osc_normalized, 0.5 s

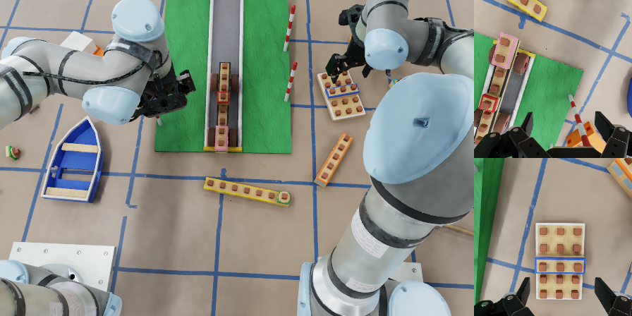R 592 -329 91, 0 0 -100, 26 -97 0, 87. L 438 139 163, 11 4 -99, -37 93 0, 87. Camera -4 -44 900, 39 1 -92, 5 -100 1

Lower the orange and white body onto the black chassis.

[0.000, 0.000, 0.000, 0.000, 0.000, 0.000, -0.99, 0.088, 0.156, 0.018, -0.004, 0.017, 0.103, -1.00]
